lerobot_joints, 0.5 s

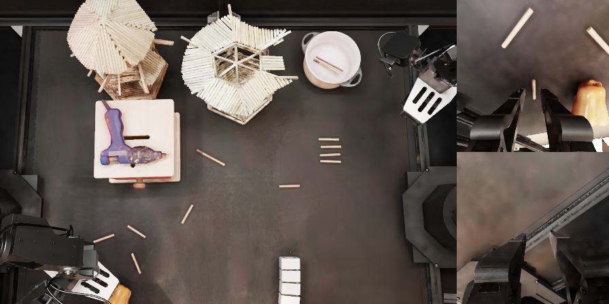R joints -64 -17 42 -1 65 -23, 215 -370 106, -2 -2 -100, 76 -65 -1, 25. L joints -14 -2 51 -22 51 122, -114 270 23, -30 17 -94, -48 -88 0, 20. Camera -2 -3 871, 16 -1 -99, -1 -100 1
{"right_j1.pos": -63.6, "right_j2.pos": -17.1, "right_j3.pos": 42.2, "right_j4.pos": -1.2, "right_j5.pos": 64.7, "right_j6.pos": -23.3, "right_grip.pos": 43, "left_j1.pos": -13.6, "left_j2.pos": -2.4, "left_j3.pos": 51.2, "left_j4.pos": -22.4, "left_j5.pos": 51.4, "left_j6.pos": 122.3, "left_grip.pos": 33}

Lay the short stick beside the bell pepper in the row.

{"right_j1.pos": -63.6, "right_j2.pos": -17.1, "right_j3.pos": 42.2, "right_j4.pos": -1.2, "right_j5.pos": 64.7, "right_j6.pos": -23.3, "right_grip.pos": 44, "left_j1.pos": -16.0, "left_j2.pos": -1.4, "left_j3.pos": 52.2, "left_j4.pos": -23.6, "left_j5.pos": 48.9, "left_j6.pos": 120.8, "left_grip.pos": 31}
